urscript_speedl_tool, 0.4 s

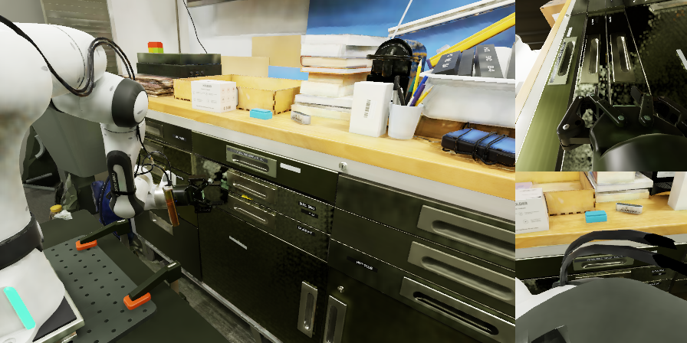R -122 459 924, 100 -8 -3, 8 99 10, 75. Camera 535, 1 38 93, 100 -1 0

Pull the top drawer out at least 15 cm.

speedl(in_tool([0.117, -0.127, 0.000, -0.03, 0.12, -0.02]), a=5)
rq_move(154)
